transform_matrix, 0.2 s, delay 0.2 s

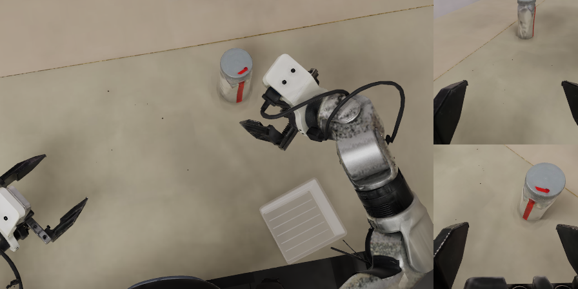R 348 -149 141, 48 56 -68, 73 -69 -5, 78. L 280 154 120, 60 -75 -27, -79 -60 -11, 82. Camera 56 -38 981, 28 -4 -96, -14 -99 0
right matrix: 0.496 0.726 0.477 0.348 0.469 -0.686 0.556 -0.149 0.731 -0.051 -0.681 0.141; gripper: 0.078
left matrix: 0.080 -0.793 0.604 0.280 -0.276 -0.600 -0.751 0.154 0.958 -0.107 -0.266 0.120; gripper: 0.082

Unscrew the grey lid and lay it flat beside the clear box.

right matrix: 0.604 0.644 0.470 0.385 0.485 -0.764 0.425 -0.143 0.633 -0.029 -0.774 0.139; gripper: 0.077
